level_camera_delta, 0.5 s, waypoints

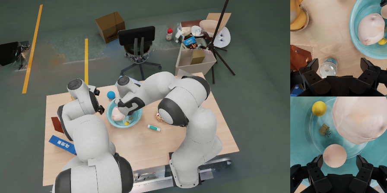R -124 1105 507, 1 100 0, -84 0 54, 70. L -326 979 409, 0 100 0, 98 0 -19, 85. Camera 1179, -1 89 47, 100 1 0

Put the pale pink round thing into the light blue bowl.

R557399476500500500500 L500500500
